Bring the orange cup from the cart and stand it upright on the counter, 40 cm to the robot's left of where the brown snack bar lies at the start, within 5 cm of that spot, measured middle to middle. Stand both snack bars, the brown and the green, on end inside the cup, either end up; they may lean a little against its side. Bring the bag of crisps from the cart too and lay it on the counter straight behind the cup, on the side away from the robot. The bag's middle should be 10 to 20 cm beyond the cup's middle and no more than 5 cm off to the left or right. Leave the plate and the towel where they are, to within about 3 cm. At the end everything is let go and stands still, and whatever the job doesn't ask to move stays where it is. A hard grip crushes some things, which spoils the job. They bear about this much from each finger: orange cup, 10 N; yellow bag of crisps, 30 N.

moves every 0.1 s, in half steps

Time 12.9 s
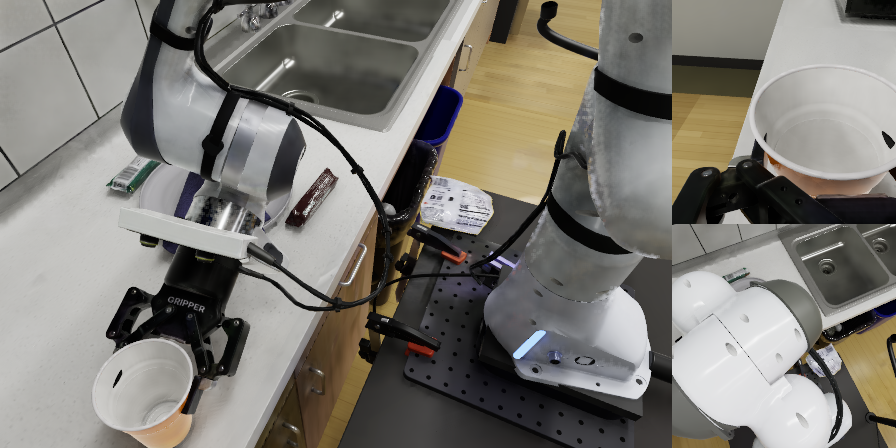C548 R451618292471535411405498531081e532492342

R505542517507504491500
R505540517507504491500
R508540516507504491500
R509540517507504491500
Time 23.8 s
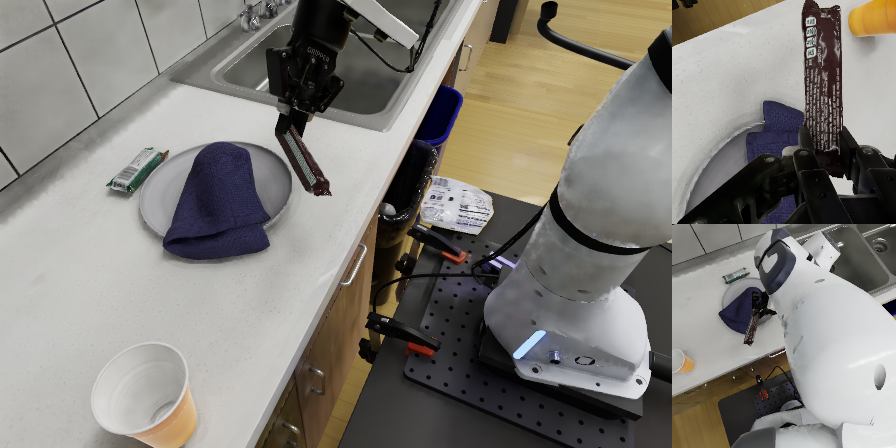C548 R484594377468577445438439451023e574481336

R457414343526408590490
R458418341525410591490
R456420340526410592490
R455420341526410595490
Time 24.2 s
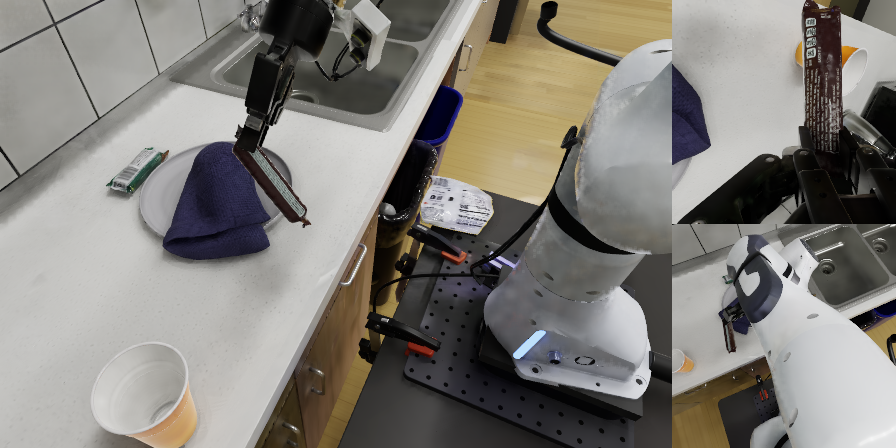C548 R473581352461567436508434426023e584482330

R452422342528410596490
R450422345528410596490
R450432350527418591490
R447442358527424585490
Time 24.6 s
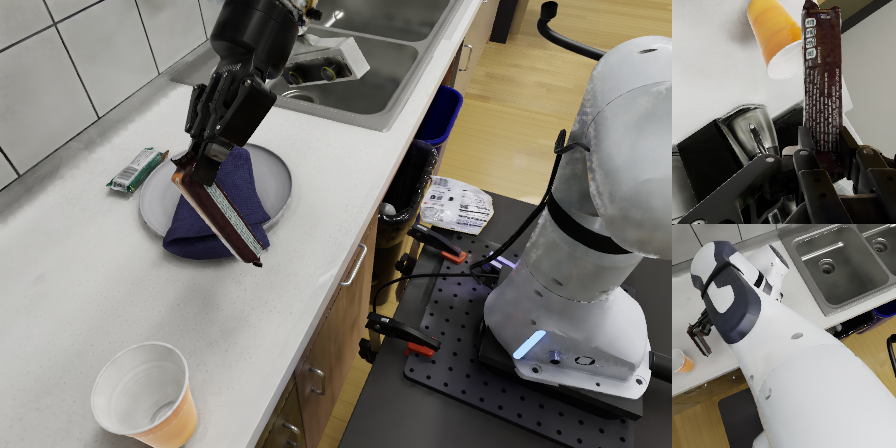C548 R465572328463557427566461436023e588482330

R442460361523438574490
R438474363520446565490
R437502370515462548490
R435522379511472534490
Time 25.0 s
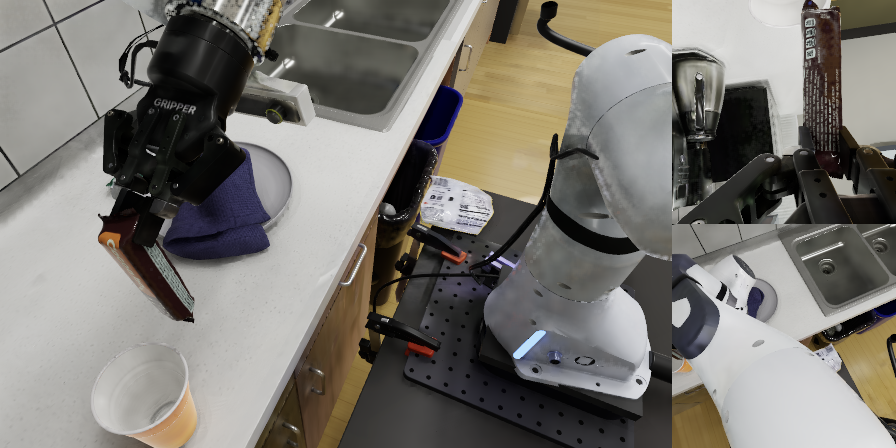C548 R458568309465552423587489453023e586482332

R445534402507484521490
R450536422504490514490
R461526449504494508490
R468516467501496506490
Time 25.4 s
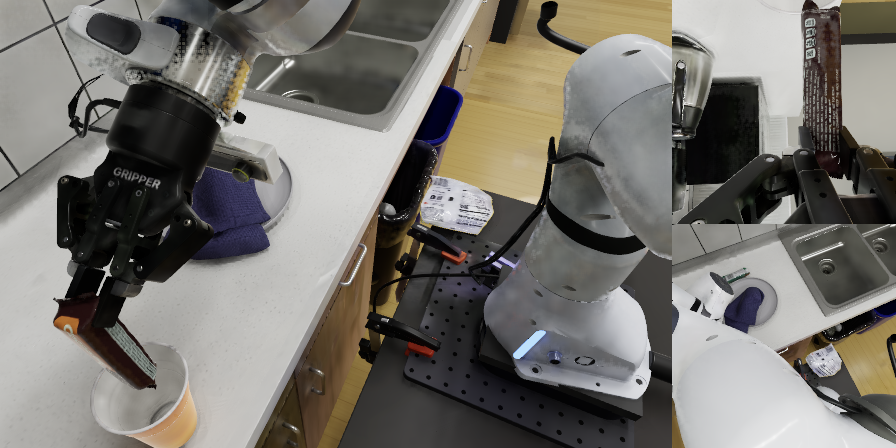C548 R452575295466552422591498459023e577481332

R475502483
R482492493
R487488497
R488486498
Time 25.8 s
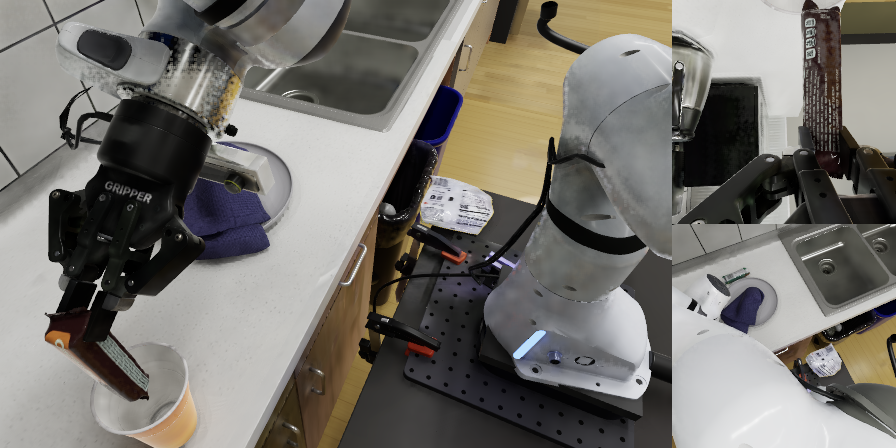C548 R450577293466552421591498459023e574481332

R490486497
R491486498
R491488498
R496492499
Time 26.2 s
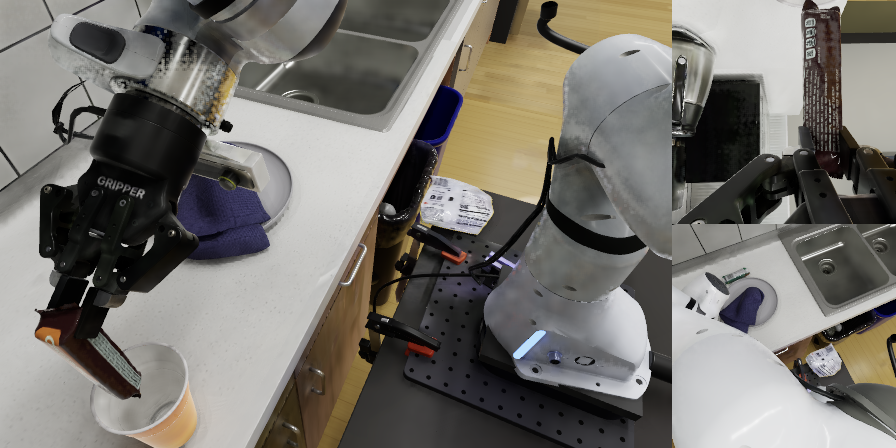C548 R449575293465551421591499459023e574481332

R498496499
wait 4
R503506502
R502510504502500501490
R503526505
R502540507505500504490
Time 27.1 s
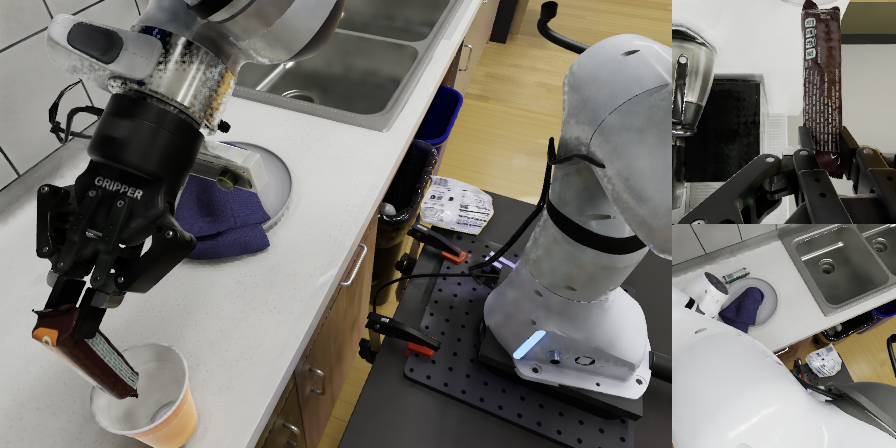C548 R449576293465551422592500460023e573481332

R503562502506500502490
R503578500
R502586494506500499490
R502588491
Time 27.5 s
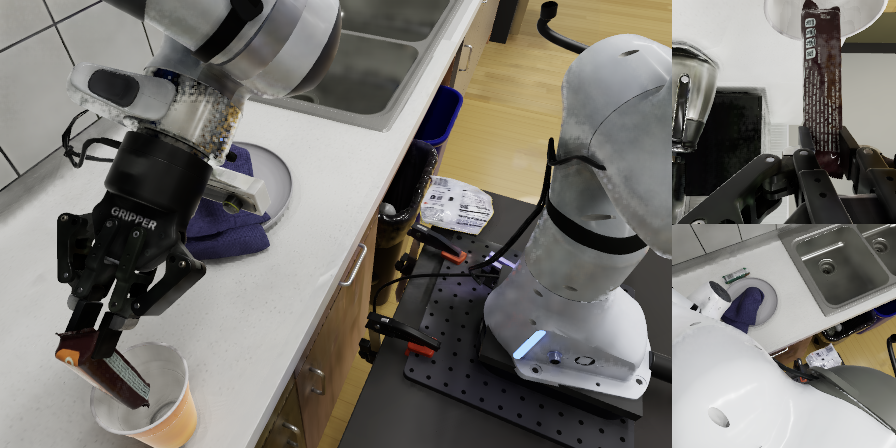C548 R449584293465553423591502459023e568481332

R500584490505500497490
R500578490505500497490
R499570492
R496562492506500499490
